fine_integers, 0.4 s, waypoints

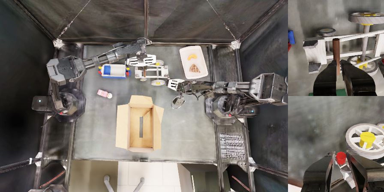R 143 -141 53, 34 44 -83, 1 88 47, 16. L 203 8 111, 0 -16 -99, 4 -99 16, 5. Camera -144 -1 987, 21 1 -98, 2 -100 -1
14290,-14125,5318,1386,27193,6785,1576,20302,839,11072,29758,629,-120,494

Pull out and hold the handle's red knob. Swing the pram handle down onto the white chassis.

14303,-14137,5312,1406,27194,6778,0,20086,1701,6819,29923,623,-215,453
